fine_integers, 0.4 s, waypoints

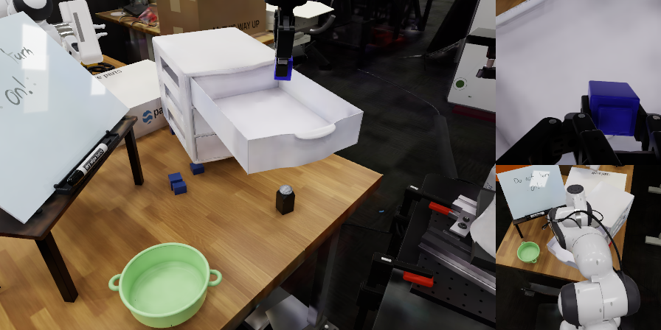R 479 64 356, 2 -1 -100, -49 87 -2, 37. Camera 189 676 599, 42 -70 -57, -86 -51 0
47916,6444,35649,-7896,30226,-220,3653

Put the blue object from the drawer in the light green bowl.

50612,25127,33578,-7165,30837,-423,1
